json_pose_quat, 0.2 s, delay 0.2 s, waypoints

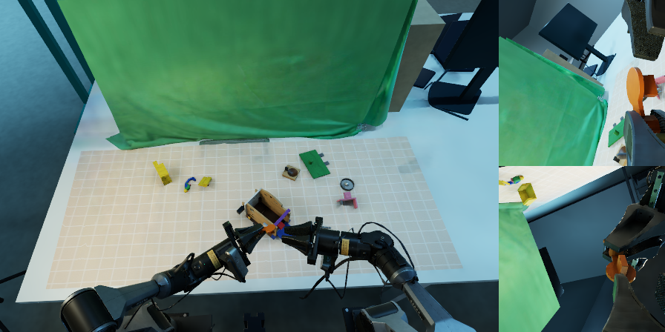R 183 -59 261, 26 94 -21, -88 32 34, 26. L 205 15 243, 52 -85 5, -46 -33 -82, 11. Camera -112 33 1027, 56 0 -83, -2 -100 -2
{"right": {"position": [0.183, -0.059, 0.261], "rotation": [0.426, -0.354, 0.692, 0.463], "gripper": 0.026}, "left": {"position": [0.205, 0.015, 0.243], "rotation": [0.020, 0.375, -0.579, 0.724], "gripper": 0.011}}

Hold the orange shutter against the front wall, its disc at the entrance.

{"right": {"position": [0.187, -0.057, 0.257], "rotation": [0.423, -0.344, 0.695, 0.468]}, "left": {"position": [0.205, 0.014, 0.243], "rotation": [0.021, 0.374, -0.579, 0.724], "gripper": 0.000}}
